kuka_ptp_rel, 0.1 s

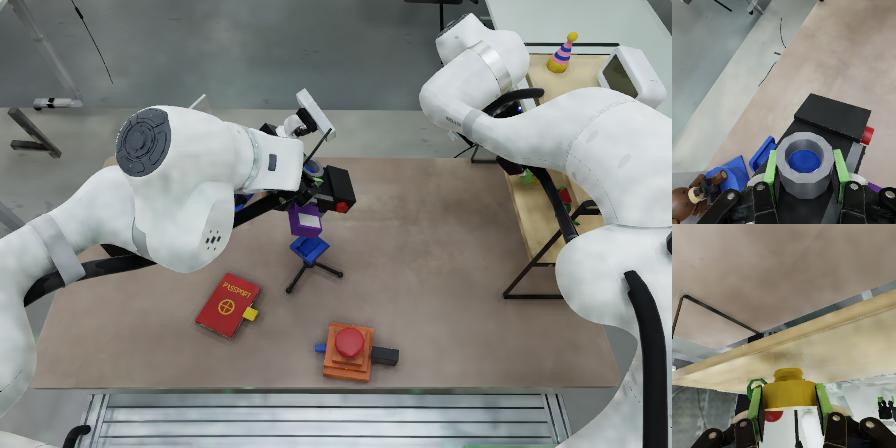R joints 8 26 7 -80 -34 72 -44, 561 -420 202, -37 -60 -71, 86 -51 -2, 48. L joints -13 -25 -23 -135 -20 152 35, 458 42 316, 52 -41 -75, -78 -58 -22, 47. Camera -2 3 879, 53 -2 -85, 0 -100 2

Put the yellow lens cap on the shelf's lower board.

R: PTP_REL {A1 -0.10, A2 -0.05, A3 -0.04, A4 -0.36, A5 0.02, A6 0.33, A7 0.08}
R: GRIP(8.8)
L: GRIP(7.1)
